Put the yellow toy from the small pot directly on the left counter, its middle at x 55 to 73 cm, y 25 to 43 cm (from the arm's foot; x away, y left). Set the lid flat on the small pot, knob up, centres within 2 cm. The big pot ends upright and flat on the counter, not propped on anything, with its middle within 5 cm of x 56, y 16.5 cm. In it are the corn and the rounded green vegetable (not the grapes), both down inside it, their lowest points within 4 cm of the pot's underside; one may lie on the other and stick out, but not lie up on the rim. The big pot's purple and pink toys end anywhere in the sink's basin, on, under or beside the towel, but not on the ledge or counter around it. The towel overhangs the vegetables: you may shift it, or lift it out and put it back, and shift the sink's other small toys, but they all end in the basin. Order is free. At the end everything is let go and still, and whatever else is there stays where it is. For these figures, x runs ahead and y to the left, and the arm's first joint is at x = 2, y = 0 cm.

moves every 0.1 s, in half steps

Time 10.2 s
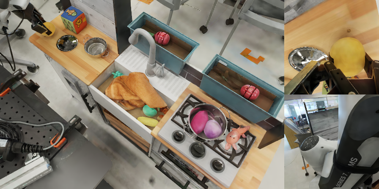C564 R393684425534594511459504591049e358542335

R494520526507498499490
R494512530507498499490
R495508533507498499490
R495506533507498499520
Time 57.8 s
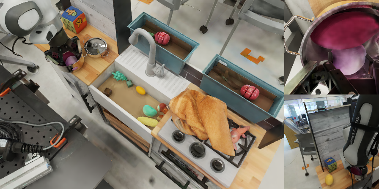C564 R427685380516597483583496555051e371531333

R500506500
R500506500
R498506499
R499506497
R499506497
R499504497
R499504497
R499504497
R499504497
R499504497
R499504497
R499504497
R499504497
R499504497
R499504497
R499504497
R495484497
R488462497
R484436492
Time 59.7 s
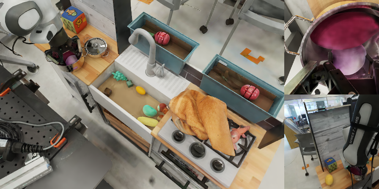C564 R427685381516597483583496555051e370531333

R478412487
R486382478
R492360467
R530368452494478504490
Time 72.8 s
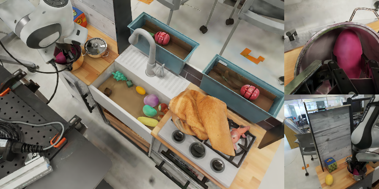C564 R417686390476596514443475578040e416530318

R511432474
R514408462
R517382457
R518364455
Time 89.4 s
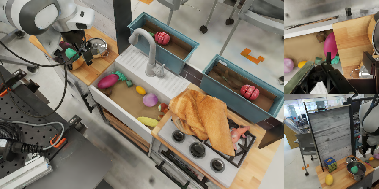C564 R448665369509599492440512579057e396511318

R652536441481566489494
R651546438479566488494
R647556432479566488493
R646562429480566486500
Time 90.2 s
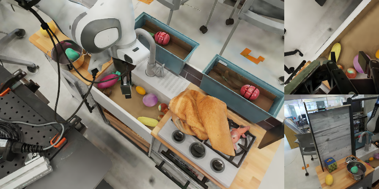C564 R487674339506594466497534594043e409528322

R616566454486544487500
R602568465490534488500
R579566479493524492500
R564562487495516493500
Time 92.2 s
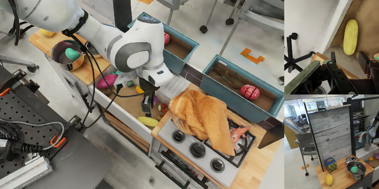C564 R507688327503591458521541589043e420551320

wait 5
R510520507500496500500
R523540516500492500500
R524568514498488499500
R522588511498484499500
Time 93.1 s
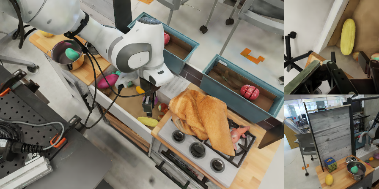C564 R508691328504590457520541589043e421554320

R518580504498486499500
R517574497498488499500
R518564495501490498500
R520552496503490499500
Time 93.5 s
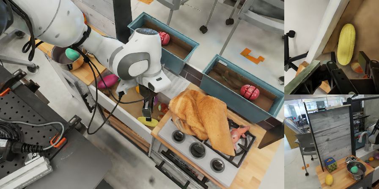C564 R507701326505589456517543589043e422563319

R518546495504492497500
R518540495504492497500
R515536496504492497500
R513532497503494499500
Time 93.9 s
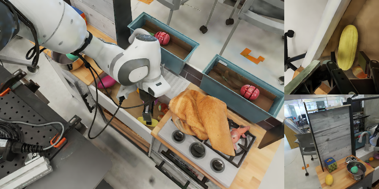C564 R508705324506589456517543589043e422566318

R510528498503494499500
R505526498503494499500
R504524497504494497500
R504522497504494497500
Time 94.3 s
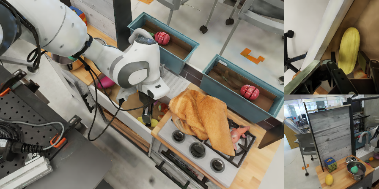C564 R507707323506589456516543589043e423568318

R505518498504494497500e514502489
R505514498503494499500e514498489
R504510500
R505506503
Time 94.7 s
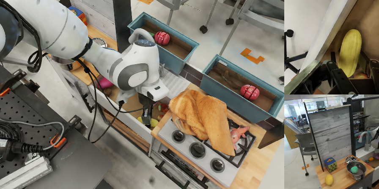C564 R507709322506589456515543589043e423568317

R506504505504498497460
R505504504504498497460
R503500504503500499460
R500498500502500501468
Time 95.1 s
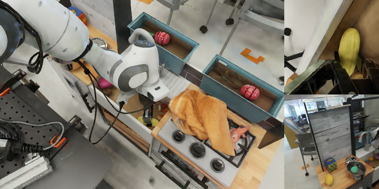C564 R508709323508590457514542590032e424568317

R498498499502500501469
R498498499500500500469
hold
R496498498
R496498498
R496498498
R496498498
R496498498
hold
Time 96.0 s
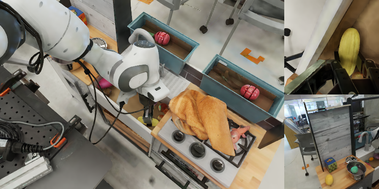C564 R508709323507590457514541590032e424568316

hold
hold
hold
hold
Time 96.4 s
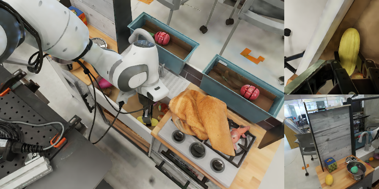C564 R507709323507590457514542590032e424567317

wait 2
R496474507
R490450515
R480406517
R469370514
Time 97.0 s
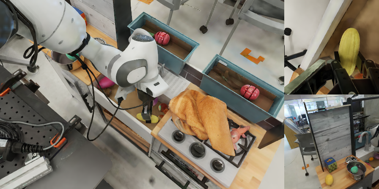C564 R507703326508590457514541590032e422561319

R443350521502506501490
R419344529504510502490
R384368546508518502490
R356394557510524503490
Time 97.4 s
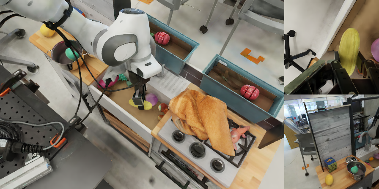C564 R497682333507591459519539590032e414541323

R343416566512528503490
R342428572513528504490
R345432575514530503490
R349432577516532503490
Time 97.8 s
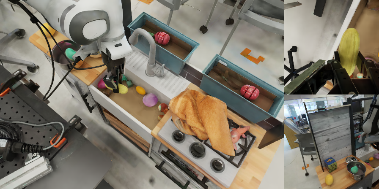C564 R474672345503593464530533589032e401526325

R349434580516532503490
R350436583516532503490
R351444585516532503490
R352450588516532503490
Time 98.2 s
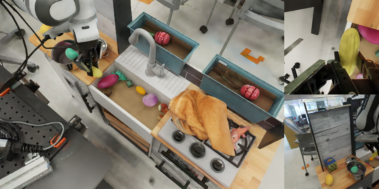C564 R452665359499596471542527587032e390516324

R354462593516532503490
R357472597516532503490
R376486608514530503490
R394496617515528501490
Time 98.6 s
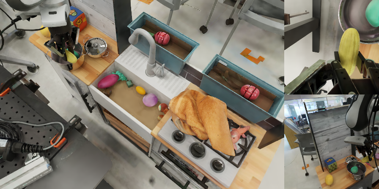C564 R428661372495597478553522582032e381511323

R427524603513524502490
R453550591511520501490
R487576563507514499490
R508594542505510498490
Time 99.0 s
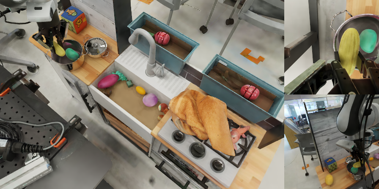C564 R418665381493598482559519578032e378514325

R516594530503506499490
R518586527503506499490
R517574528504504500490
R516566530505504503490
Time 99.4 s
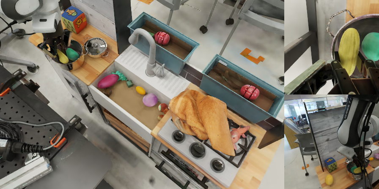C564 R418675380494598481560519578031e378521329

R511556523505504503490
R508552515505504503490
R509540518505504503490
R510530520505502503490
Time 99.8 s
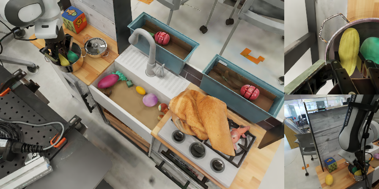C564 R417681379494598481561519577031e379525330

R511520523505502503514
R512516526505502503509
R512514526505502503509
R512514526505502503500
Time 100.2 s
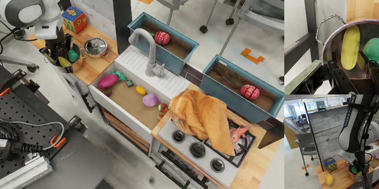C564 R418681380493598482561518577040e379525331

R512514521
R510512516
R506508510
R502504505
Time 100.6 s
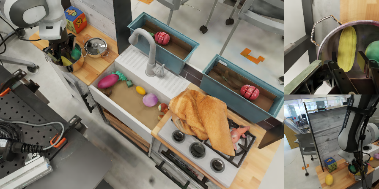C564 R419683382493598483562518577040e380528331

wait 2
R496496498
R499496497
R499496497
R499496497
R499496497
R499496497
R499496497
R499496497
R499468497
R500442496
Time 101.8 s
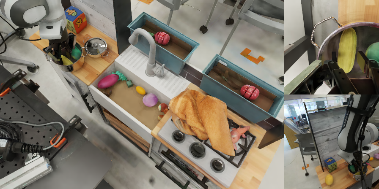C564 R419682383493598484561517577040e380527331

R506400483500502500500
R515366465498506499500
R541352440499510497505
R564348420499516497505
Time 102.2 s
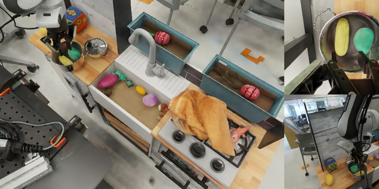C564 R425667382493599486564515575043e380517326

R592378398499520497500
R608406384499522497500
R623434382501520498509
R630450385501520498509
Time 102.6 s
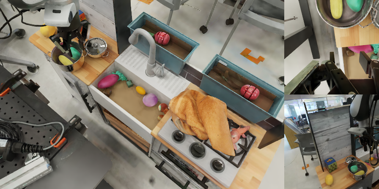C564 R443653369494599488573513568051e385506318

R633456392501518498507
R632456395502518496500
R629456396502518496508
R626454397503518499508
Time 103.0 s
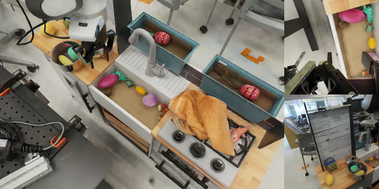C564 R464648355495599490579510561054e392504314

R626454397503520499508
R629454401503520499500
R633454407503520499509
R635458410505520498508
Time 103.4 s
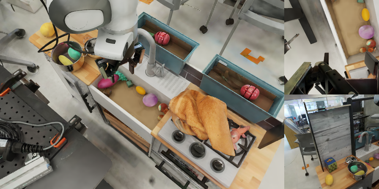C564 R484642338496600492585508552064e401503309

R641462413505520498507
R646470416504520497500
R652480417503518499509
R660490420501518498509
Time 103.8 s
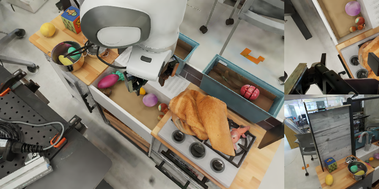C564 R505635324497600496590505542072e410504303

R666500421501518498507
R669506423499520497500
R669514429499518497508
R667518437501516498508
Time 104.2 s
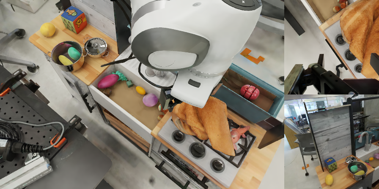C564 R531633308498600498595502531083e424514299

R652524450501514498509
R640526460501512498500
R615528470500512500500
R596526478500510500500
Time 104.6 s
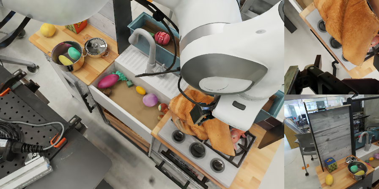C564 R549634299499600500597501526088e436526294

R571522488498510499500
R552518494498508499500
R534516503500506500500
R521512508
